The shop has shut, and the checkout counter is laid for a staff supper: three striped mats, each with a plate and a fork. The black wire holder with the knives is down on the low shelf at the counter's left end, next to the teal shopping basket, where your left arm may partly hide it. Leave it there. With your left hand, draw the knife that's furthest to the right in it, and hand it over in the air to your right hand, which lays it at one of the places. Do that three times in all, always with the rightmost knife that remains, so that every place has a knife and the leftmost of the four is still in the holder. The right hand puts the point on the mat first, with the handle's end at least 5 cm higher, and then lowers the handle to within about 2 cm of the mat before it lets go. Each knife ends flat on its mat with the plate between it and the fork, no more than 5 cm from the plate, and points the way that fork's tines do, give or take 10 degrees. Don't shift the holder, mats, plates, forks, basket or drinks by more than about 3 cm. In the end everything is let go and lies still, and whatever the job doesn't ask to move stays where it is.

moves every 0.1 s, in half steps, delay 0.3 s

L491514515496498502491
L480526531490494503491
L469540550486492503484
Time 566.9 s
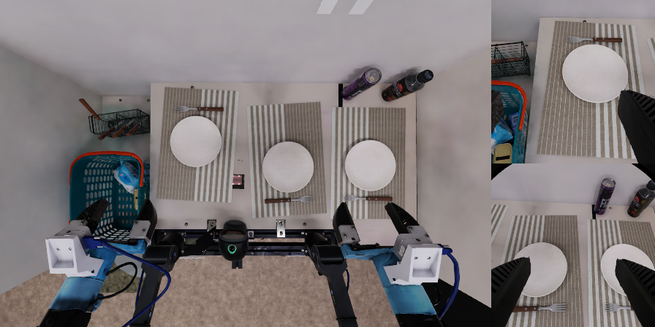C589 R570612231502564577400504500096 L428615235505566575600496496097

L466548562484492503488
L466550566486494503483
L464550567486494501488
L462550567486496501483
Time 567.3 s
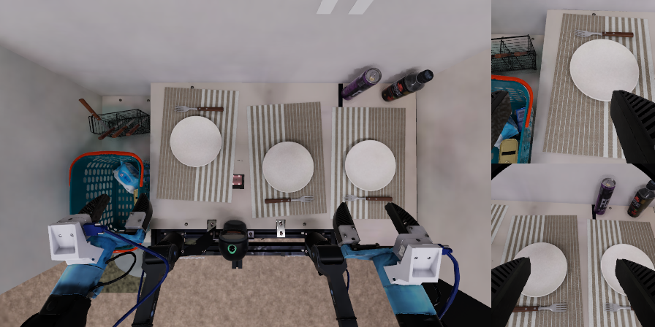C589 R570612231502564577400504500096 L424619239501570571600498500081

L460552567486496501488
L460550567488496501483
L458550567490496499488
L458546565490496499487
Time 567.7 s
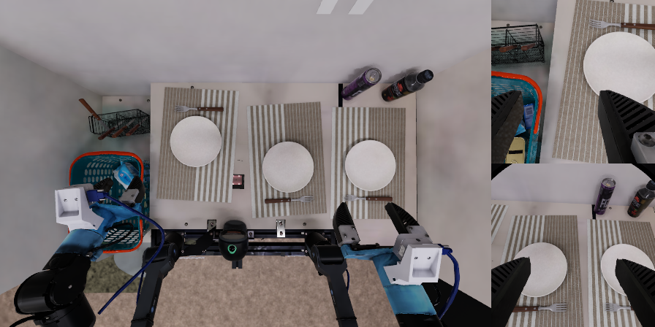C589 R570612231502564577400504500096 L418628248497577564600500504059

L458544565492496499492
L456542567492496499500
L456542567494496500500
L456544565494496500500
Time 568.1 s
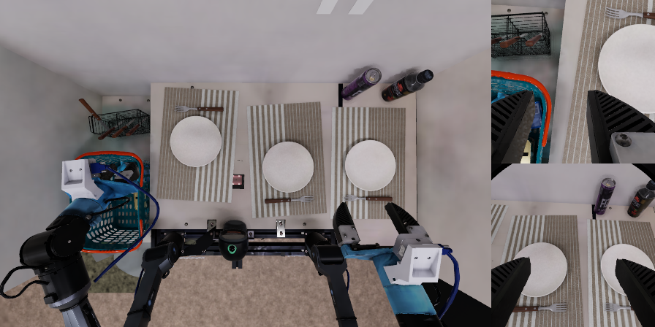C589 R570612231502564577400504500096 L411639258496583555600501506041

L456546565494496500500
L454548563494496498500
L452548563494496498500
L454550561496498500500
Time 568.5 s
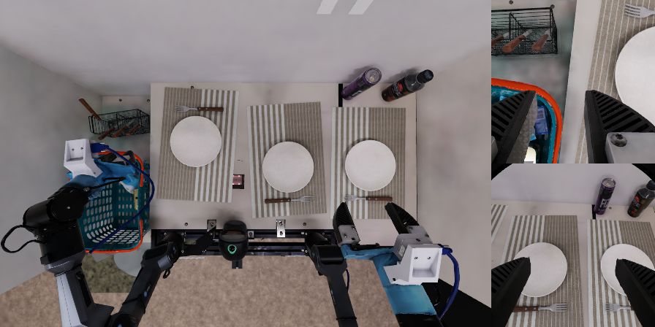C589 R570612231502564577400504500096 L405647266495587549600501508039

L456548561496498500500
L471530544
L474530538500498498500
L476530534
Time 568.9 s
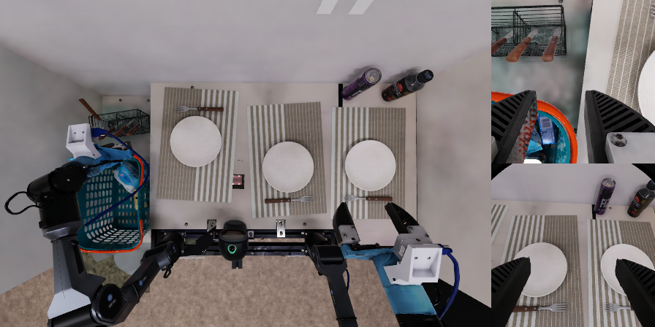C589 R570612231502564577400504500096 L397657275494590544600501510039

L476532534500498500500
L482524527
L486518523
L487516521502498500500
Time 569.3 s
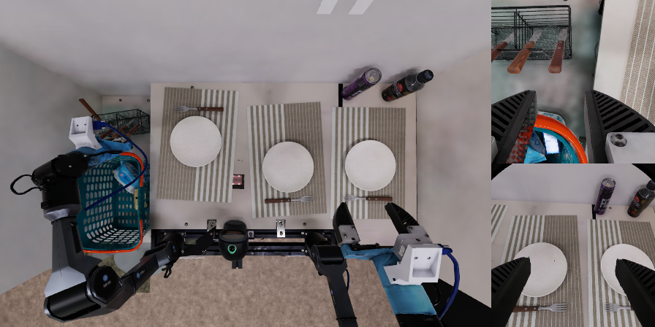C589 R570612231502564577400504500096 L394663279495591542599501510039

L487516519
L489516517
L489514517
L491514517
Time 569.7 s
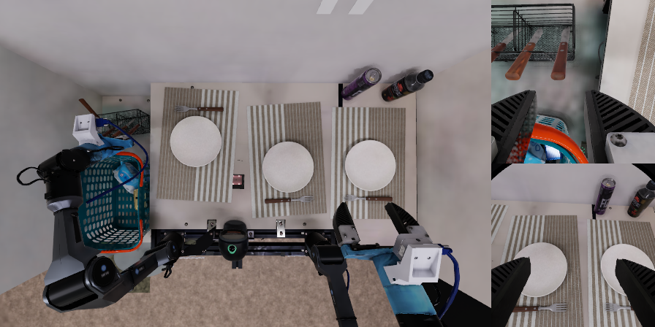C589 R570612231502564577400504500096 L392668282495592540599501511039

L493516515502498498500
L495514510
L497510508
L497504508
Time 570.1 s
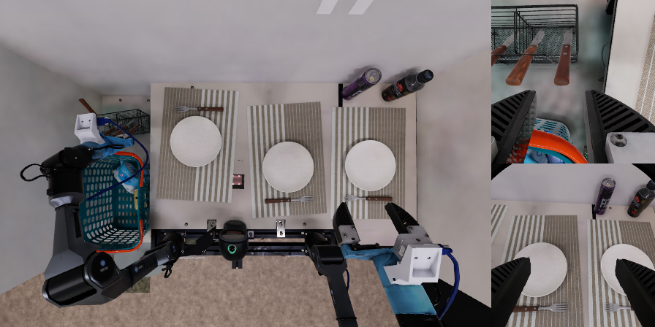C589 R570612231502564577400504500096 L390670283494591540599501511039

L499502508
L499502508
L499502508
L499502508
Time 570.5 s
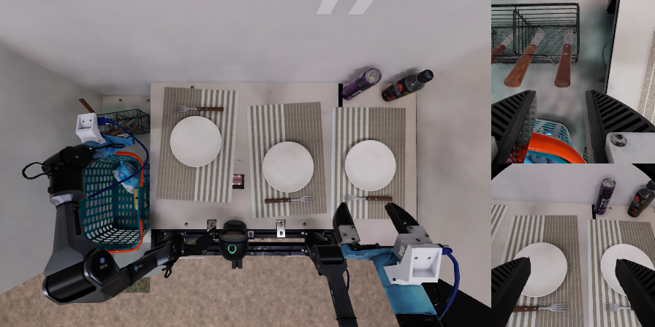C589 R570612231502564577400504500096 L390672283495592540599501511039

L499500508
L499500508
L498500506
L498500506
L498498506
L498500506
L498500506
L498498506
L498498506
L498498506
L498498504
L498498506
R500500500502500500500 L497514514
R500500500506498502500 L497530522
L496540528
L496544528
R498496504 L498540526502502500495
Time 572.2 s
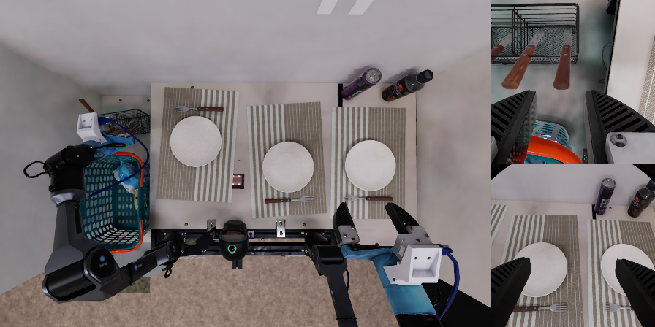C589 R570612231502564577400504500096 L390672284495592540599500512039

R498496504 L502538524502502500495
R500496504 L503532522502502500494
R500496504 L503528520
R500498504 L505518514502502500467
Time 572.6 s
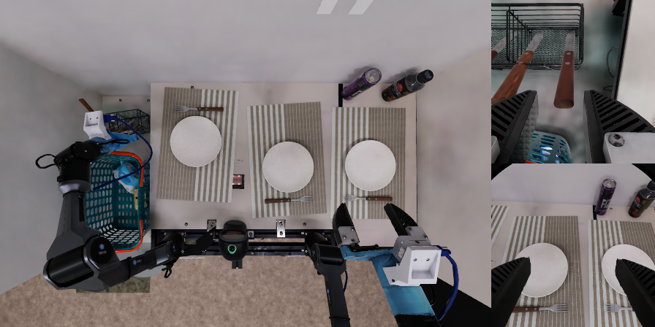C589 R570612230502563578400503500096 L389680288495592540599500512036

R502498504 L505508510502502500469
R502498504 L507500508502502500483
R502498504 L506500506500502500484
L506500506500502500484
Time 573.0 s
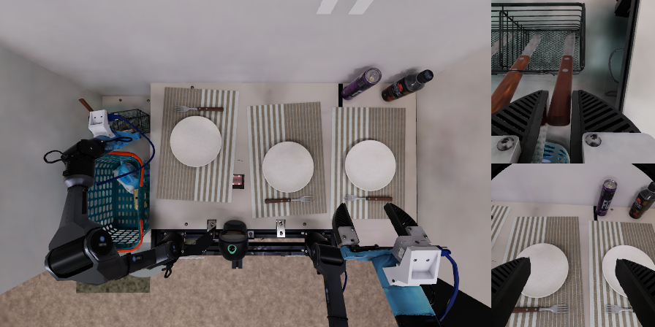C589 R570612230501563578400503499096 L388685289495591540599500512017

L506500506502502500484
R485506513497500508500 L506486498
R470512524491500517500 L507474489
R454520537486502525490 L508454475
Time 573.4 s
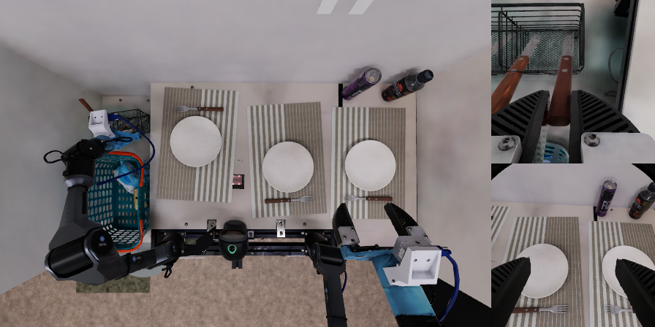C589 R570612230501563578400503499096 L388685290495591540599500512017

R451520547484506527490 L510438463500500500490
R445518548482508527489 L513428457501498508490
R441518548480508529494 L519428453501496514490
R439518546480508527491 L527432450499494520490
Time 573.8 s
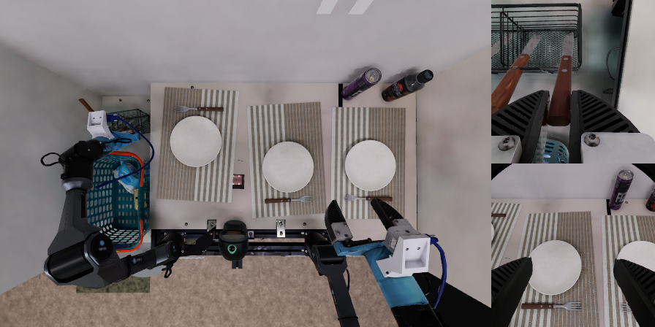C589 R564615233493567573400493497090 L389681288495591541599500511017

R435520544480506527494 L537436451500494524490
R429520543478506528491 L547442453502494528490
R425518543478506528494 L551446452502492532490
R425518541478508528491 L555452458504494532490
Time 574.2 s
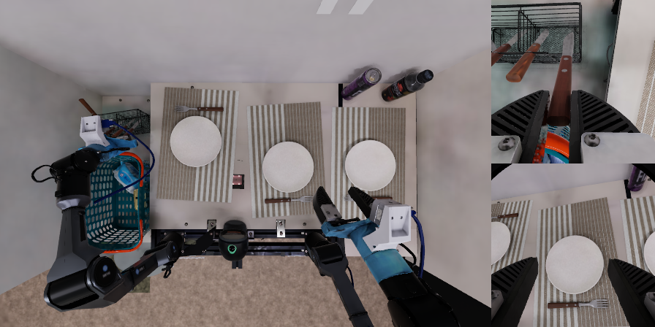C589 R555619240485574565402478503078 L392670281488590541599508513017

R425520541478508526494 L558454462506496532490
R424516539478508526491 L558452474514510527490
R424514539478508526494 L561448482519522521490
R424516539478510526493 L565446490521532517490
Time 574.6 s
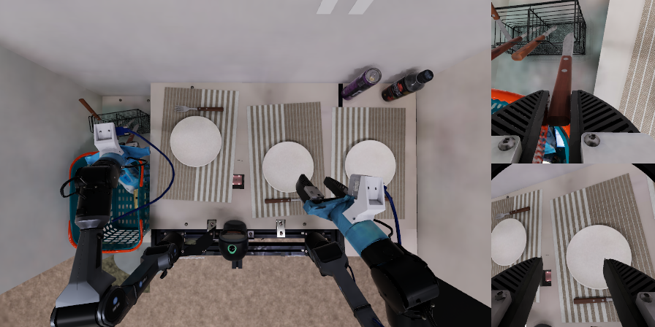C589 R543624246477581554407466511067 L401661274472586542596524514017

R422518537478510526500 L570446495523538512490
R422518535478510524500 L576454499523542511490
R422518537478510524500 L580460499521544511490
R424518537478510524500 L584472498517546509490
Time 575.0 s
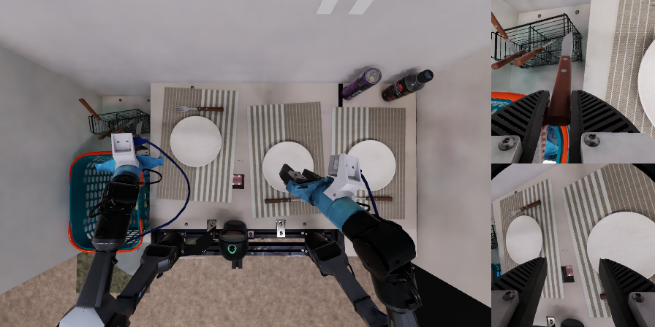C589 R531627252469584545412456521057 L412654271468579553594534505016

R424520537478510524500 L586478496515546509490
R422520535480510523500 L586484496513546507490
R422520535480510523500 L588488494511546507490
R422518535480512523500 L588492494510546505490
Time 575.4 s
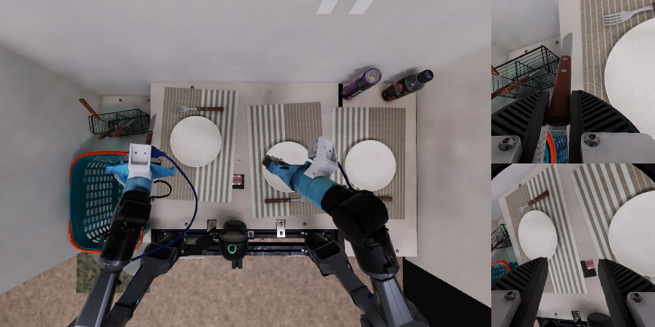C589 R519631257461585535419450532056 L424650270479572566591538487016

R422518535480512523500 L592496492510546503490
R422520535479512521500 L592498490508546503490
R422520535479512521500 L594498490508544503490
R422520533479512521500 L592498490510544503490
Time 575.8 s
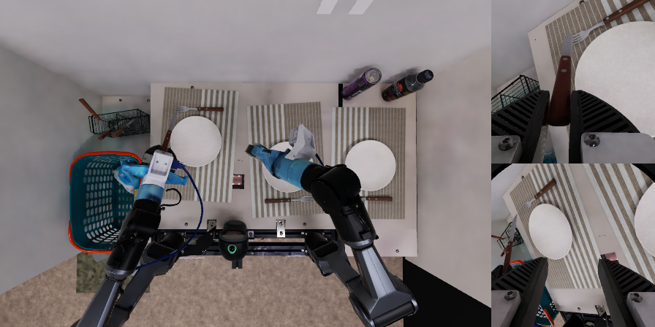C589 R507635262453584527428446543056 L438649269494569572584543466016

R424522531480512523500 L592498490510542503490
R430526527481512519500 L588498490510540503490
R441526522485510515500 L578498491508534501490
R451524517487508513500 L566502492506528502490
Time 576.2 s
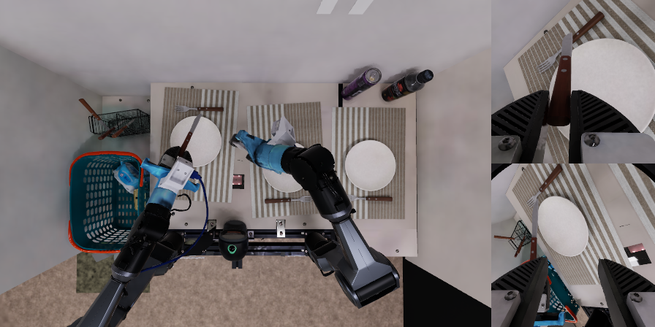C589 R497639267447582521435445553056 L450650268508567574574546451016

R469514512493504509500 L544504493502518500490
R476512508494504506500 L536504494502516500490
R478512505496502504500 L534502496502514500490
R480514503496502504500 L536502496504514500490
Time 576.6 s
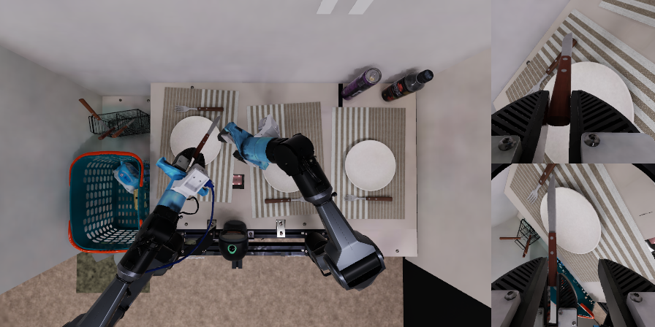C589 R487644270442580515443446563056 L463650267522563574561550439016

R480516503 L534502496504512500490
R482514503496502502500 L530502496502512500490
R484516503494502502500 L526502496502510500490
R486518503494502502500 L526500496502510502490
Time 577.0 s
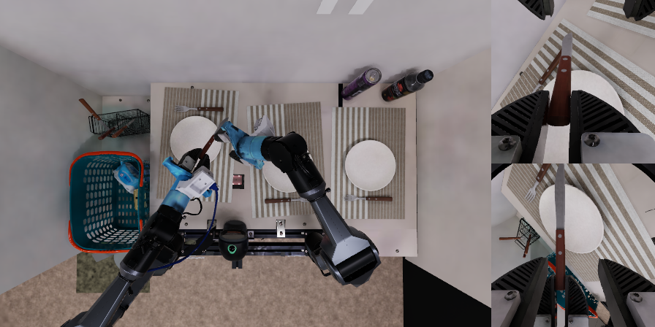C589 R484647270441579514445447564056 L467650266527563573557551435016

R486514503 L526500496502510500490
R490506503 L520498499502508500490
R492502503 L514496501504506498490
R494502502 L512496501
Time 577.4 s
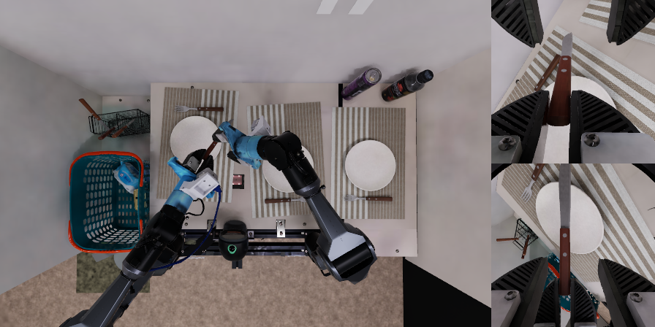C589 R482650270441580512445449566056 L470651265529563572553552433016

R496504502 L510496499
R496502502 L508498499
R496502502 L506500500
R496504502 L506500500
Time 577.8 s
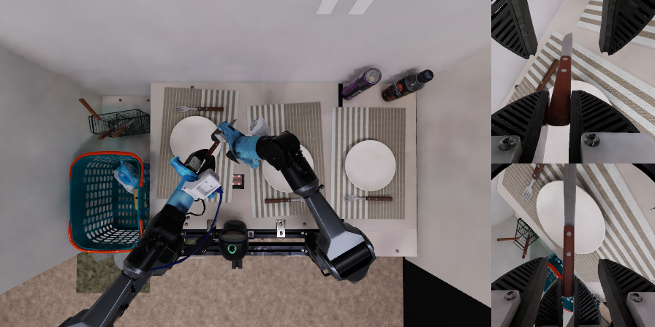C589 R481650270440579513445448566056 L471650265531562572551553432016

R496504502 L506500500
R496504502 L506500500
R496502502 L506500500
R496502502 L506500500
R496502500 L506500500
L506500500
L506500500
L506500500
L506500500
L504500498
L504500498
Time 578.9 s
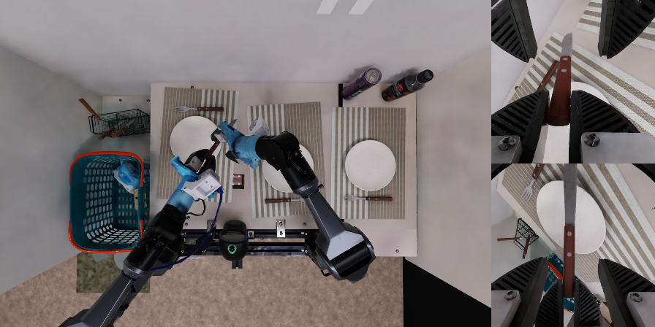C589 R481650271440579513446448566056 L472650265532562572551553432016

L504500498
L504500500
L504500500
R492514503498504502495 L504498500
R482524505496506504495 L504500500
R478530507496506504493 L504500500
R476530508498504502495 L504498500
R480524505500502502494 L504500500
R482520505 L504500500
